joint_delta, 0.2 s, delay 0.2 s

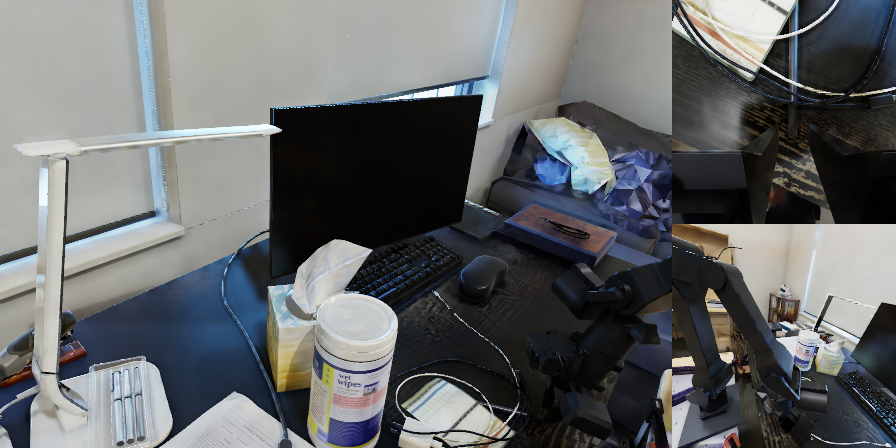R joints -36 85 28 -27 -12 -59, 191 -92 28, 22 11 -97, 41 -91 -1, 26. Camera 170 561 591, 51 -73 -45, -79 -60 8

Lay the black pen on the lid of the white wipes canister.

R507522494529502507501
